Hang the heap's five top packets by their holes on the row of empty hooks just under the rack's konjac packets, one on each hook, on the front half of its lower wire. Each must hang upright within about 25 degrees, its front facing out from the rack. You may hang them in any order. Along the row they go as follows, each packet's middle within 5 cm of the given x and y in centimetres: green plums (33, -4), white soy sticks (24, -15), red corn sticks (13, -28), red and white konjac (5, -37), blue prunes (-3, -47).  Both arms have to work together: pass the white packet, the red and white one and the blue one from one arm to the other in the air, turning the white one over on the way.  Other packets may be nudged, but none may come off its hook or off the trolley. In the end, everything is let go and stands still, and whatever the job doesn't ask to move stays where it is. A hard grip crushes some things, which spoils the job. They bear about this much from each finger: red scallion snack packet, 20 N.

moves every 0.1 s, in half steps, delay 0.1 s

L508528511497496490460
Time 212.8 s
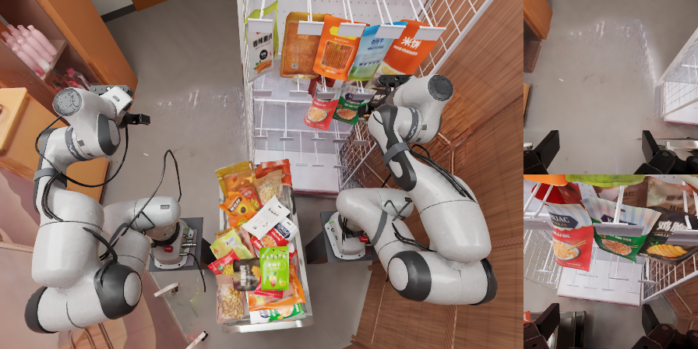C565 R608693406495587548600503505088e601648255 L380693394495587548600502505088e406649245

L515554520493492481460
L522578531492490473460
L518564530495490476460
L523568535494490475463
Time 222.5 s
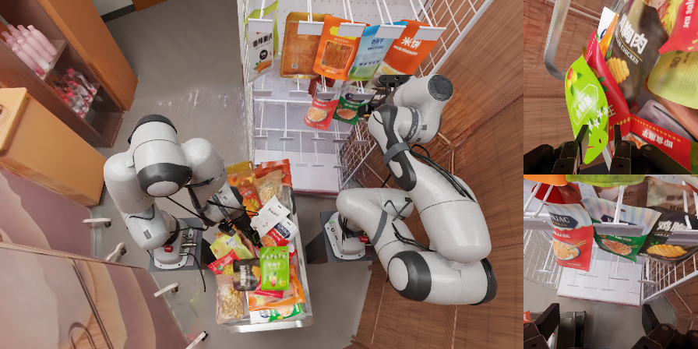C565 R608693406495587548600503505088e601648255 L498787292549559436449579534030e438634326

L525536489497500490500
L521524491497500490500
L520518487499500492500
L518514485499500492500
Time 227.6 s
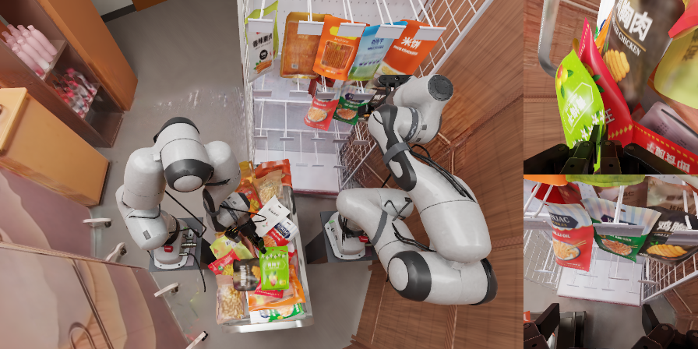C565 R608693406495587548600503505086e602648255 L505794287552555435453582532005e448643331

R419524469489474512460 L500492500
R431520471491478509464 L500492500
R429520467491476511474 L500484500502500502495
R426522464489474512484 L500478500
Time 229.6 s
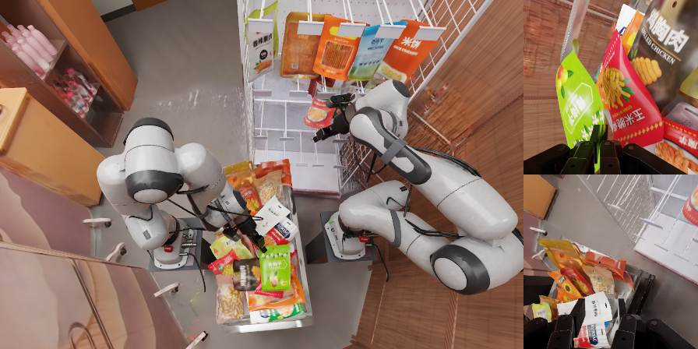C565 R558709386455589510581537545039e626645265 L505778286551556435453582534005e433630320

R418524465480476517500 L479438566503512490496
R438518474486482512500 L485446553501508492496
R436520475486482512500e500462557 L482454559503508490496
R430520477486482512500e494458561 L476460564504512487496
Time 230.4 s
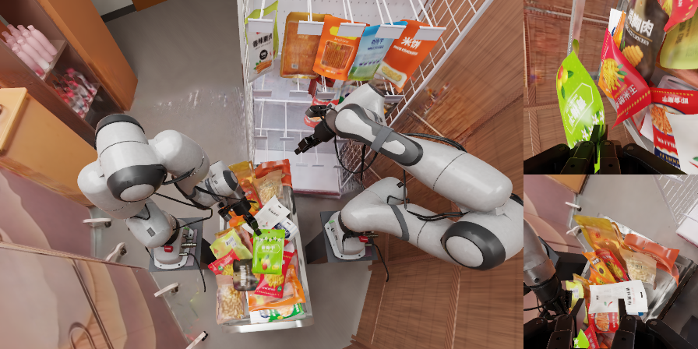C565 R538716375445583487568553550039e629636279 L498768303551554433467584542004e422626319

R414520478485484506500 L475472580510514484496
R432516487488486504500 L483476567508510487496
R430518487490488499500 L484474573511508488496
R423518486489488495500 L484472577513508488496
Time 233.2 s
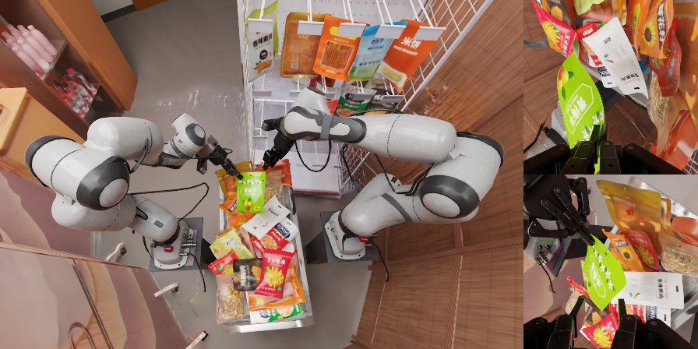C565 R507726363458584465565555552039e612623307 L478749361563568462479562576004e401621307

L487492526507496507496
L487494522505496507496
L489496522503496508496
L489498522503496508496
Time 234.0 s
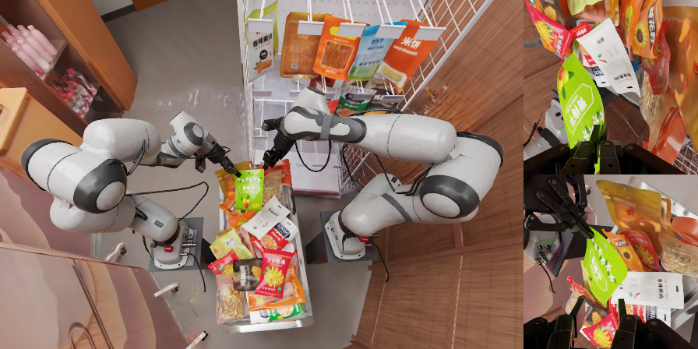C565 R507726363458584465565555552039e612623307 L476748363562570465476559577004e400621305

L503498506
L503500504
hold
hold
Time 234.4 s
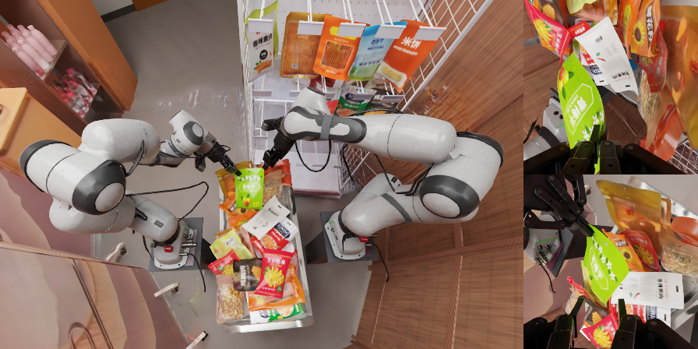C565 R507725363458584465565555552039e612623306 L476747364562571466475559577004e399621305

hold
hold
hold
hold
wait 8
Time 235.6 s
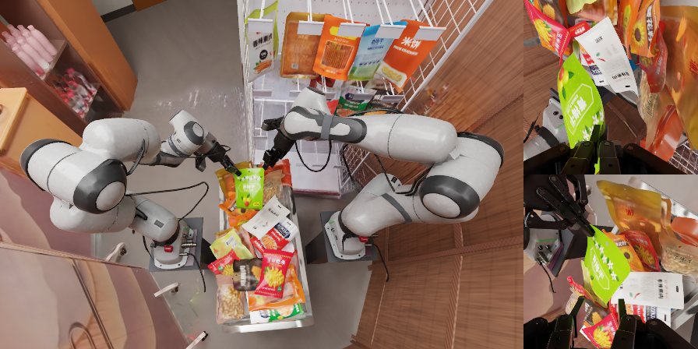C565 R507725363458584465565555552039e612623307 L476748365562571466475559577004e400621305

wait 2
R498520502489498512500
R496538503481496523500
R497556506474492532500
R499572510470490534500
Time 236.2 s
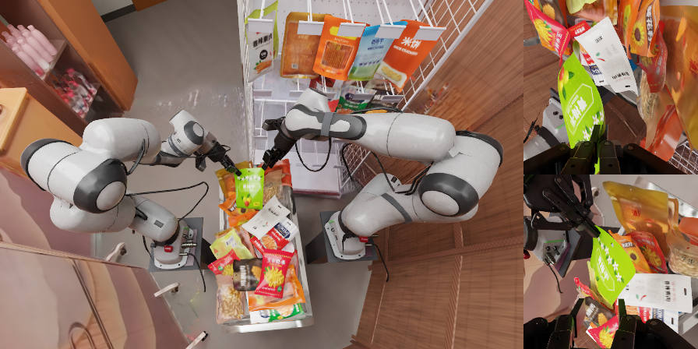C565 R506726363452579461562561549039e611622309 L476748365562571466475559577004e400621305

R497576508469488537500
R493576507469486537500
R482568500474488530500
R473558498481490523500
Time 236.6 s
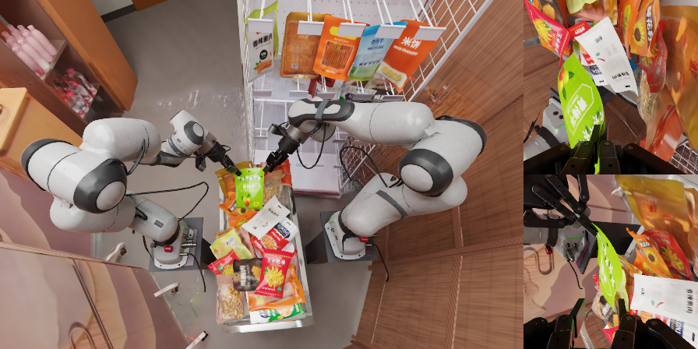C565 R506736362441562449548578540039e603621319 L476748365562571466475559577004e400621305

R471540498490492514500
R471528494495492509500
R473516492497494506500
R477510491499494506500
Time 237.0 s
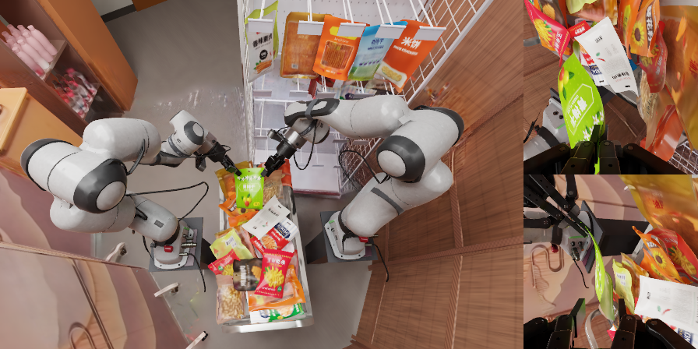C565 R503743361439556444542583536039e593622327 L476748365562571466475559577004e400621305

R483508494499496506500
R485510496499496504500
R485512496
R483514494
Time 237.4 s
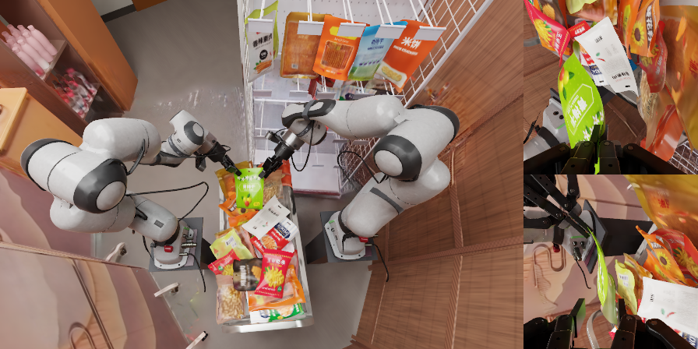C565 R501744360438555444541584536039e592622328 L476748365562571466475559577004e400621305

R481516493
R483516494
R488514498
R490512503
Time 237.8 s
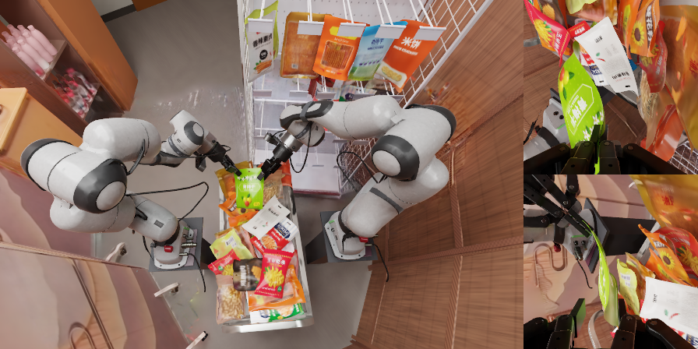C565 R500745358438554443541584535039e591623329 L476748365562571466475559577004e400621305

R493510505
R493510507
R493508507
R495508507
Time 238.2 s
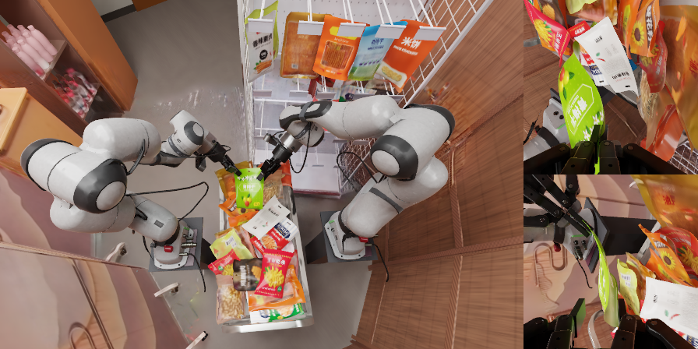C565 R499745358438554443540584536039e590623329 L476748365562571466475559577004e400621305

R497508505
R498506502
hold
hold
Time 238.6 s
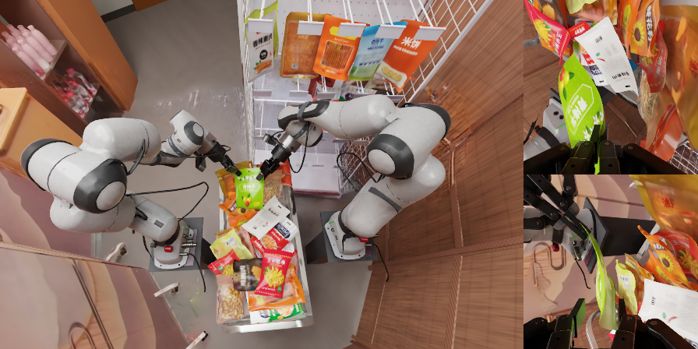C565 R499746358439554442540584536039e589623330 L476748365562571466475559577004e400621305

hold
R502496500
R502496500
R502496500
R502496500
R502496500
R502496500
R502496500
R502496500
R500496498
R500496498
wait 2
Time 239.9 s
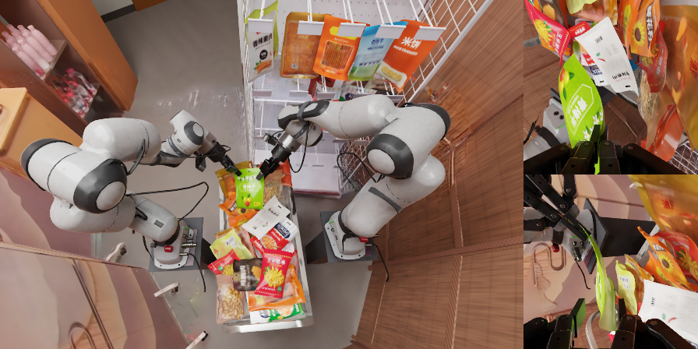C565 R498746359438554443539584537039e588623330 L476748364562571466475559577004e400621305

hold
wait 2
R502502498500500500460
R502502498500500500460
R502502498500500500463
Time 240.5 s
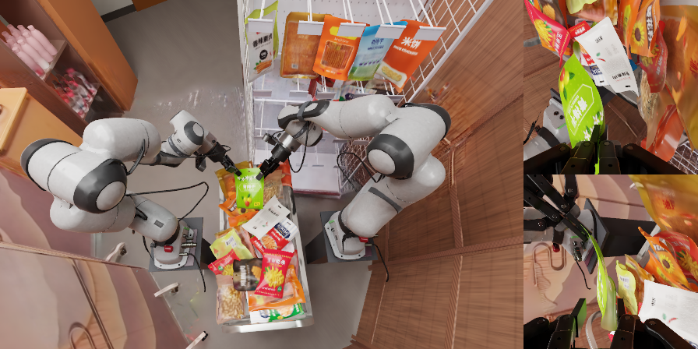C565 R498746359438554443539584537032e589623330 L476748364562571466475559577004e400621305

R502502498500500500473
R502502498500500500483
R502500498500500500492
R502500498500500500494
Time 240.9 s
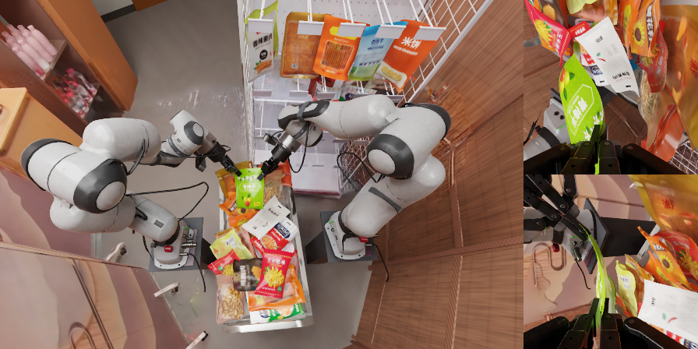C565 R499746358438554443540584537006e589623330 L476747364562570466475559577004e400621305

R502500498500500500495
R502500498500500500495
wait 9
L498500502500500502529
L498500502500500502529
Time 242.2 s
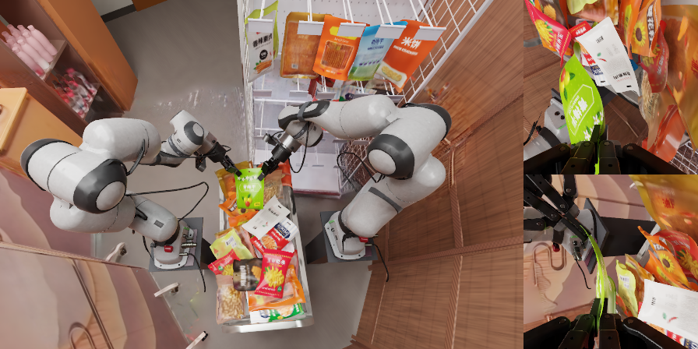C565 R499746358438554443539584537004e589623330 L477747364562570465476559577005e400621305

L498500502500500502527
R497498505 L498502502500500502518
R495496507 L500502500500500502509
R495496507
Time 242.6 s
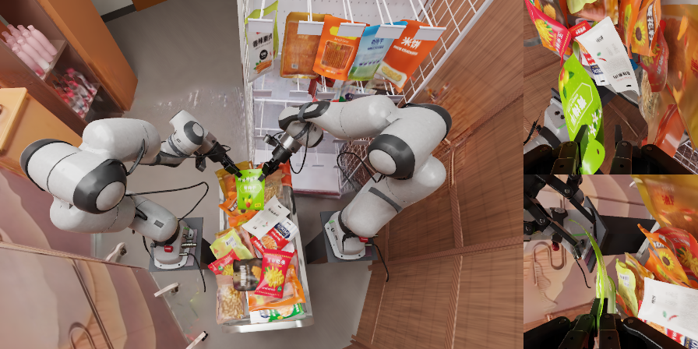C565 R499746357438554442540584536004e589623330 L477747364562570466476559577033e400621305

R495498507
R497500506
R497500505
R497500505
R497500505
R497500505
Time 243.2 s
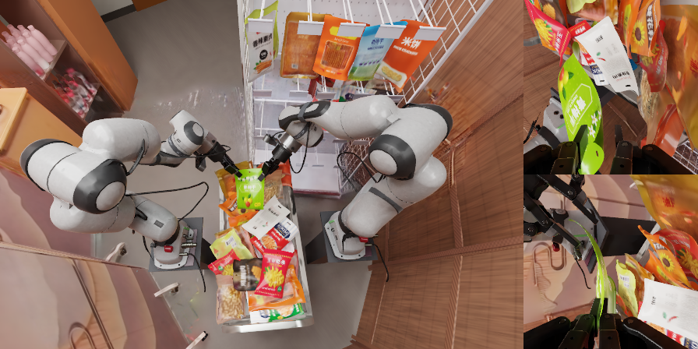C565 R499746358438554443539584537004e589623330 L477747365562570466475559577033e400621305

hold
hold
L494496503
R500504500 L491492505
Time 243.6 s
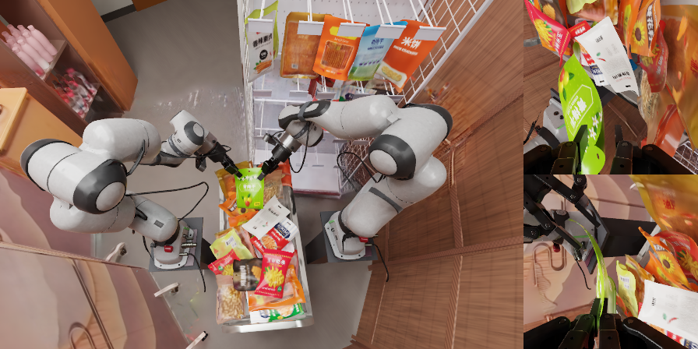C565 R499746358438554443539584537004e589623330 L477747364562571466475559577033e400621305

R500504500 L483482510
R500504500 L476472515
R519482489507494489496 L468460519
R538460481515486478496 L464450519
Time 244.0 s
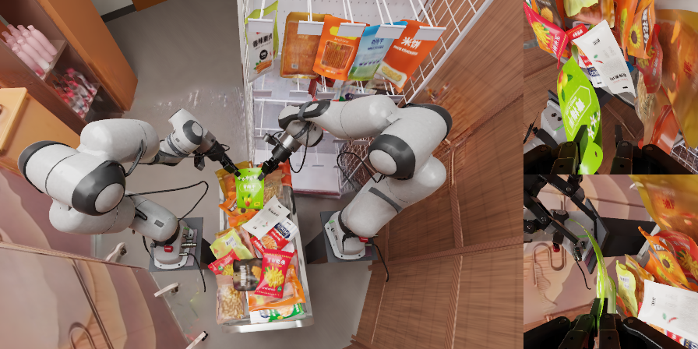C565 R499746358438554443540584537004e590623329 L474746366561572467474557578033e399621304

R536454481517488477496 L472456514
R541432478523486475496 L479468483499514494500
R551424475526486472496 L485480452503530495500
R559426472528484468496 L500502427507540495500
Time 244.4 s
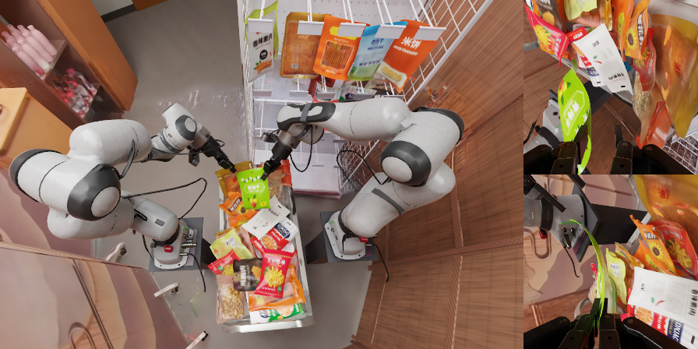C565 R504740356453567443546574549004e597622322 L470742366559573465477557579033e397621300

R561428473530486470496 L510518414509546495500
R553442477525490476496 L515524419509540493500
R553448477523488477496 L519532415509542493500
R558454478523488475496 L521536416511542492500
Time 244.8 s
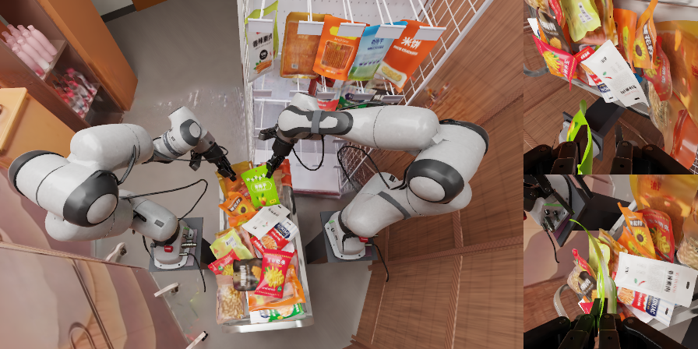C565 R509730355467580451550559563004e607622313 L472745356552574458492553584033e397622298

R554462480519488475496 L518536427509538493500
R549458487521488475496 L522540426511538494500
R547454491523486475496 L526544426511540492500
R542458496521488477496 L527542434509536493500
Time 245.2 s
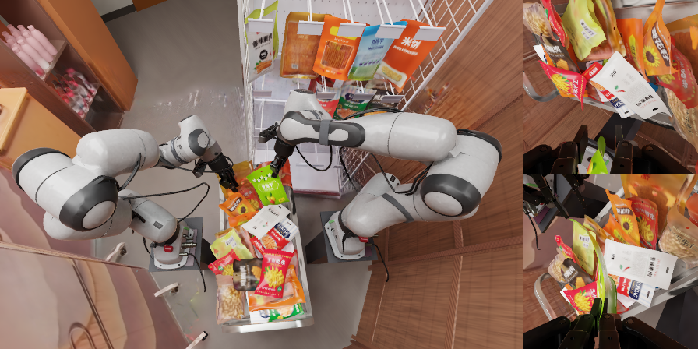C565 R514726353478588457551548572004e612623307 L474749346544576453507550587033e397622298

R538456501525488476496 L531546431509538493500
R539458507527486476496 L534552427509540493500
R537462507523488477496 L533548433507536493500
R534462513525486478496 L535552429507536493500
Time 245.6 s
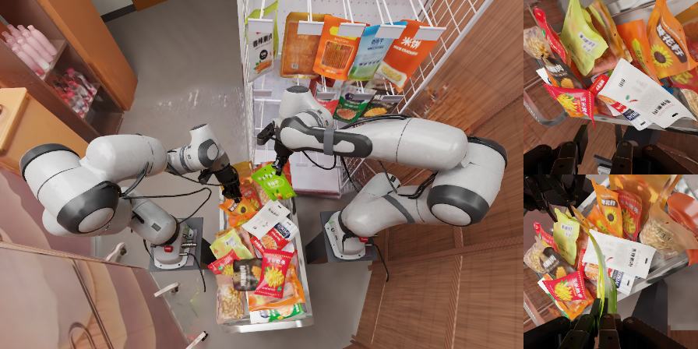C565 R519721354492595469548531582004e615624303 L477755334534580450525544586033e399621299

R533464520527486478496 L536552426507538493500
R531468520526488480496 L533550431505536493500
R526472527528488480496 L534552427505538493500
R523474535530486482496 L536554424505538493500
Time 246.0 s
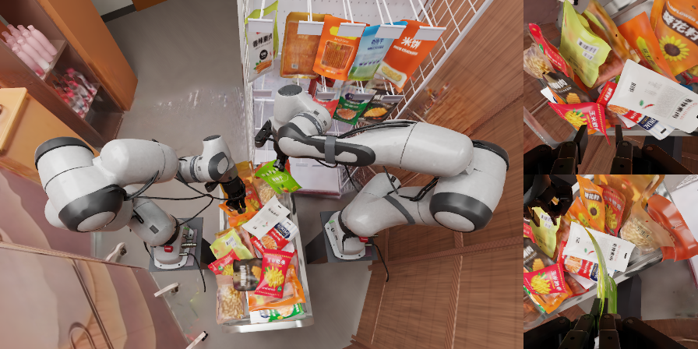C565 R521717356501598480544517588004e615624301 L480761325526582449538540584033e403621301

R521478535528486482496 L537548430503536494500
R514484546530486486496 L540550426503536494500
R510490557533486487496 L544552423503538495500
R504494560531486490496 L544550427503536495500
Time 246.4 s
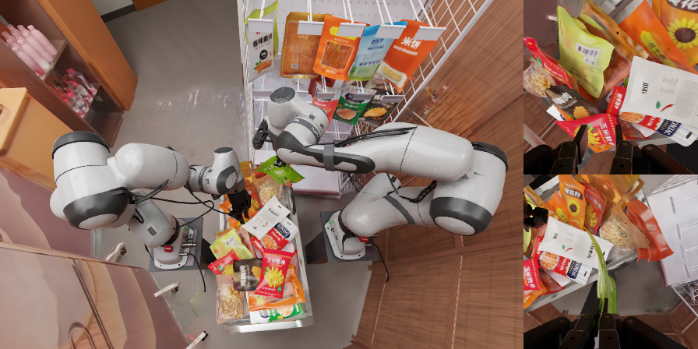C565 R523715363510599497536499593004e614624300 L483768314516585450554535577033e409622304

R492506574531486494496 L542548426501536496500
R483518583530486498496 L540548426502538498500
R478526590530484500496 L537548430502538500500
R476538590526484500496 L530544439504538501500
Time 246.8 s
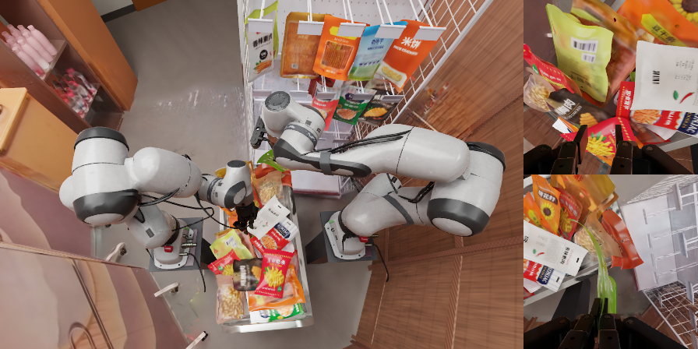C565 R521715372511599511530486594004e612624300 L487773305508587452565532569033e415623306

R476546588523484503496 L527538448502536502500
R476550586521484505496 L522534455503534504500
R484540563515488504496 L518526467501524504500
R486542560513488504496 L515520474503524504500
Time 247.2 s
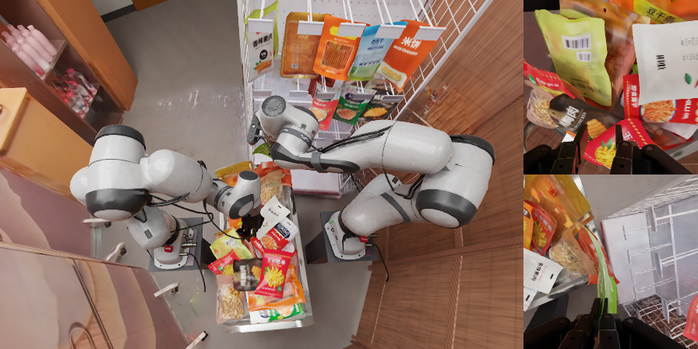C565 R516722386507597524525475594004e606622304 L490777298498590456577529557033e421624309

R482544563513486506496 L511518478503526506500
R478550574515486508496 L509516479505530505500
R486540556511488505496 L509514481503522506500
R486548556509488505496 L507512481501524506500
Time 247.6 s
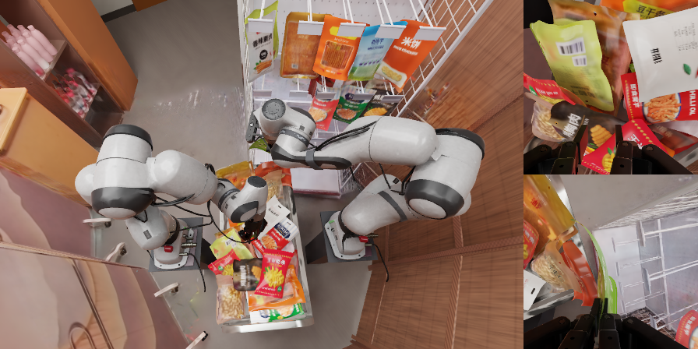C565 R512727395502595530522470593004e601622309 L491778297492592461583528548033e424625310

R482552559509488507496 L503512481503526506500
R477558568510488511496 L502512484503530508500
R487548552507490507496 L502510482501522508500
R487554552505492507496 L500508482499524508500
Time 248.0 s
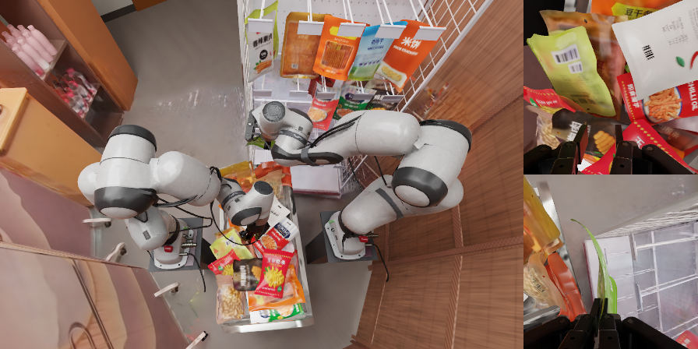C565 R508733402498594534519467593004e596621314 L491778297487593467588526539033e425625311

R485558555505492509496 L498508482499528510500
R480564563506492511496 L496508484501532510500
R487550550505494507496 L496508484499524510500
R486558548503496508496 L496508484499524510500
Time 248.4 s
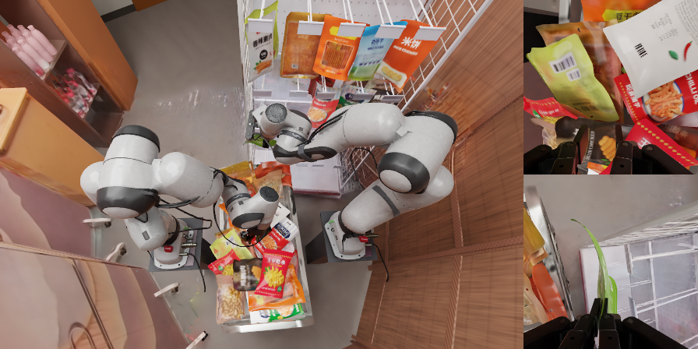C565 R506743410492593535516466593004e589622323 L492778296482595474593525527033e426626311

R482562549503496510496 L494508487502526512500
R477570556504496512496 L494508489504530512500
R484556545501498508496 L494506489499522510500
R488566542499500506496 L494508489500524512500
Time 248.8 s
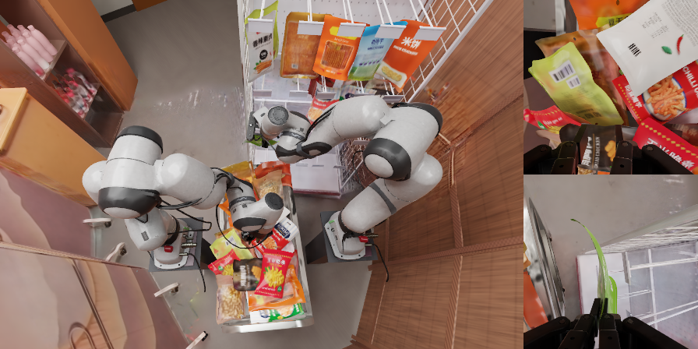C565 R504751415487592536516466593004e585624331 L492778296478595480595526517033e428626310

R488570542499500506496 L493508493502526512500
R488580544499498508496 L493508493504532512500
R491562536499498506496 L495508491502524512500
R496570531497500506496 L493508491502524512500
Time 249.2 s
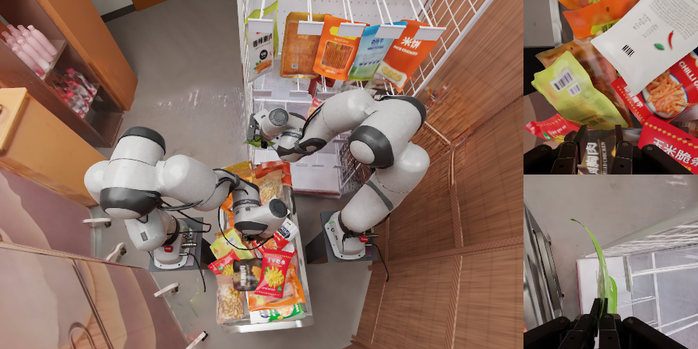C565 R503761420485593535516468593004e579628341 L492778296474596487596526505033e429627310

R498574529495500505496 L493508493504526512500
R500584528495500505496 L491510495506530513500
R499564522 L493510495504522512500
R505570520494500503496 L493510493504524512500
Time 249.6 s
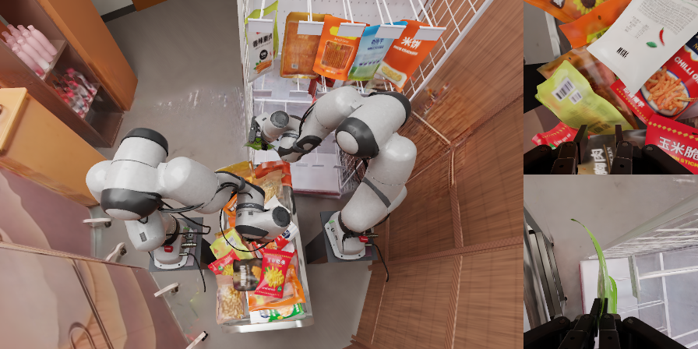C565 R503772423483593531516471594004e574633349 L492778296472596494596528494033e430627310

R508576517492502503496 L491510495504526514500
R512584514490502503496 L492508497506530513500
R510564513494500503496 L492508497502522514500
R512570511492500501496 L493508495504524512500
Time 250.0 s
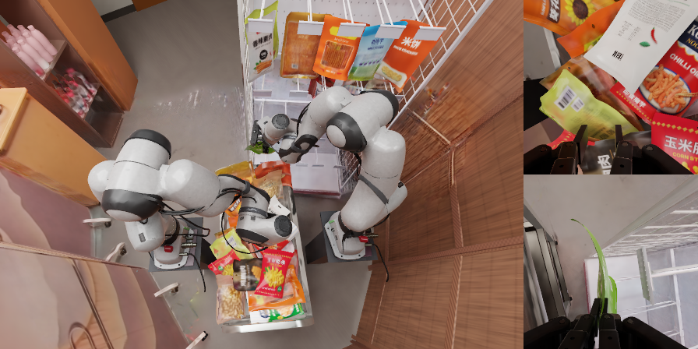C565 R506785424483595526518477596004e571639358 L492778295470595503594530482033e431628309

R515572508490500499496 L492510497504528514500
R519578507490500499496 L492510499506530513500
R513562508492498501496 L492510497504524514500
R512556513492498501496e507540550 L492510497502524514500
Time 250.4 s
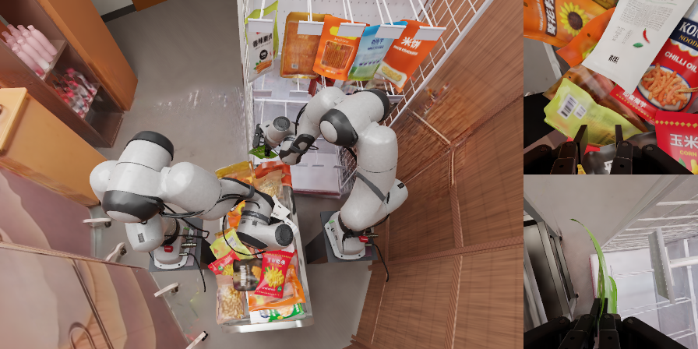C565 R509796424485596521520482596004e569645365 L492778295470595511591532472033e432628308

R510546515492498501496 L492510499502522512500
R511540519492498499496 L492510501502522512500
R515534518494496499496 L492510501502520512500
R514530516495496497496 L490508501502518514500
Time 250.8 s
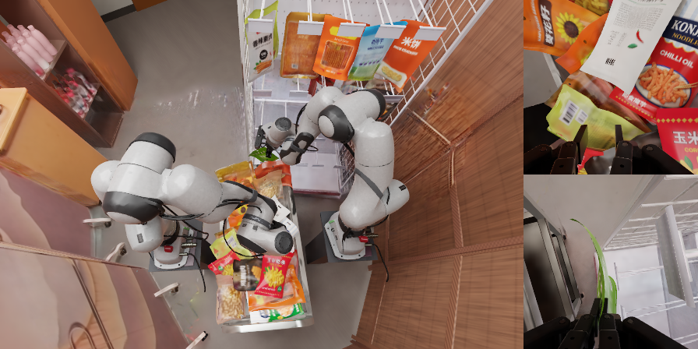C565 R510802426484597517522486597004e570650371 L492778295471594516588533465033e432628308

R512524513495496497496 L490508499500514514500
R509520509495496495496 L492510499500514512500
R509518507495496495496 L492510501498512512500
R509514507497496494496 L492510501498512512500
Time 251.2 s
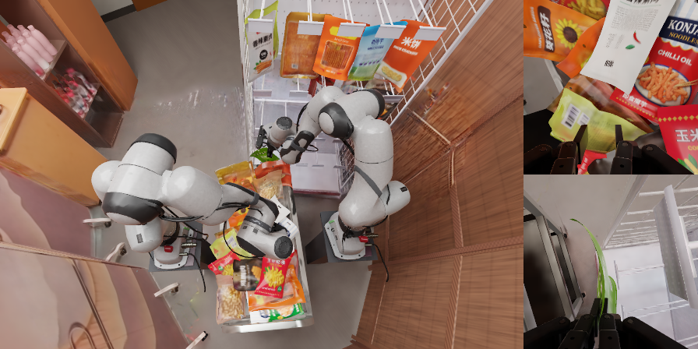C565 R512806427484597515522488597004e572653374 L492778295471594519586534462033e433628307

R507508505 L490510501502524514500
R506504503 L490510503508538515500
R506500501 L492508501512548516500
R506500501 L492508497512552516500
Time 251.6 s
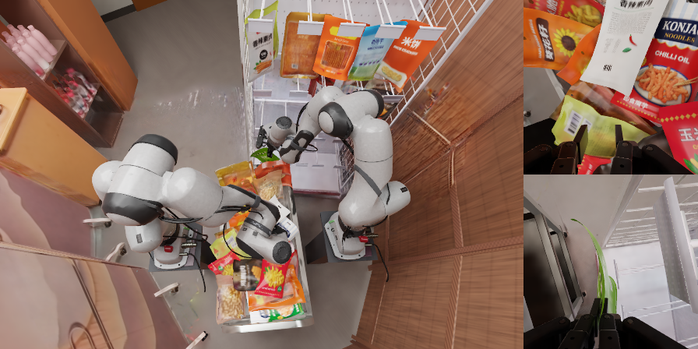C565 R512807428484598515522489597004e572654375 L492778296473593526581536455033e433628306

R506498499 L494508499513554518500
R506498499 L494508503515554518500
R504498499 L495510505515556518500
R504498499 L493510505515554518500
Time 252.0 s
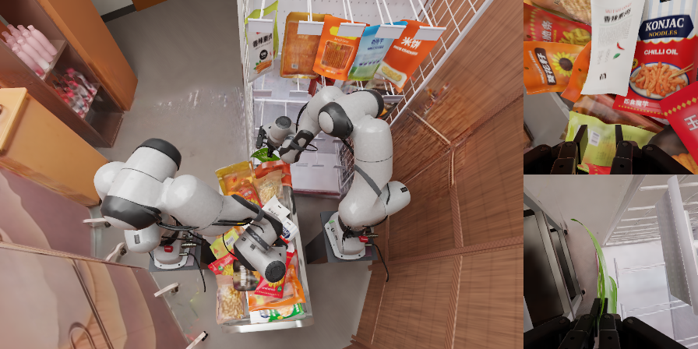C565 R512807428486598514520489597004e572654375 L492777295481589541565543437033e434629304

R502496500 L493510507515554518500
L489510508517554518500
L487510510517554518500
L485510510519554518500
